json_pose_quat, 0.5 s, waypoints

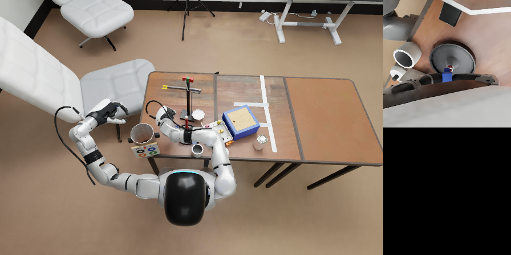R 352 83 123, -2 -42 -91, 77 57 -28, 14, tips -19 122 166, -20 146 170, -20 111 95, -39 113 88, -57 125 83. L 319 288 264, 4 -77 -64, 100 2 4, 24, tips 5 117 169, 5 153 172, 13 112 98, 34 115 95, 53 125 92. Camera -173 -20 1067, 49 1 -87, 4 -100 0
{"right": {"position": [0.352, 0.083, 0.123], "rotation": [0.082, 0.417, 0.883, -0.200], "gripper": 0.014, "thumb": [-0.019, 0.122, 0.166], "index": [-0.020, 0.146, 0.170], "middle": [-0.020, 0.111, 0.095], "ring": [-0.039, 0.113, 0.088], "little": [-0.057, 0.125, 0.083]}, "left": {"position": [0.319, 0.288, 0.264], "rotation": [0.318, 0.639, 0.640, -0.285], "gripper": 0.024, "thumb": [0.005, 0.117, 0.169], "index": [0.005, 0.153, 0.172], "middle": [0.013, 0.112, 0.098], "ring": [0.034, 0.115, 0.095], "little": [0.053, 0.125, 0.092]}}

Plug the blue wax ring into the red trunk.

{"right": {"position": [0.364, 0.067, 0.100], "rotation": [0.094, 0.425, 0.877, -0.204], "gripper": 0.009}, "left": {"rotation": [0.318, 0.639, 0.640, -0.284], "gripper": 0.030, "index": [0.005, 0.153, 0.171]}}
